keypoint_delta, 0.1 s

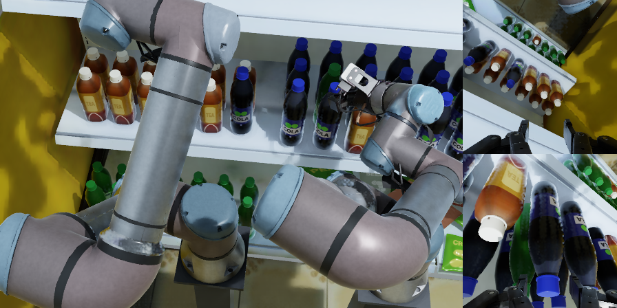R 268 1073 935, -38 64 67, -87 0 -49, 54. L -190 755 846, -22 88 43, -89 0 -47, 45. Camera 1792, 0 82 57, 100 0 0

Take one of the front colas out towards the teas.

R492507513497500498505500503 L500500500496500498504500502
